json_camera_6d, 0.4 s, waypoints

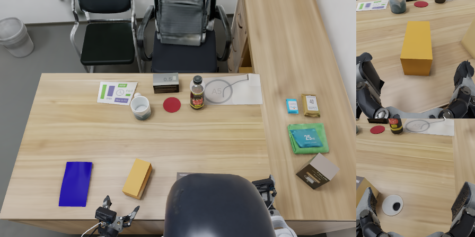R 288 229 1045, -16 -71 69, 98 -16 7, 120. L -213 326 1072, 29 -78 56, 96 25 -16, 113. Camera 1214, -2 -46 -89
{"right": {"position": [0.288, 0.229, 1.045], "rotation": [-0.064, -0.690, -0.721, 0.984, -0.162, 0.068], "gripper": 0.120}, "left": {"position": [-0.213, 0.326, 1.072], "rotation": [0.017, -0.578, -0.816, 0.956, 0.248, -0.156], "gripper": 0.113}}

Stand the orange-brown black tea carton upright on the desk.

{"right": {"position": [0.288, 0.229, 1.045], "rotation": [-0.064, -0.690, -0.721, 0.984, -0.162, 0.068], "gripper": 0.120}, "left": {"position": [-0.213, 0.334, 1.088], "rotation": [0.024, -0.572, -0.820, 0.947, 0.275, -0.164], "gripper": 0.113}}
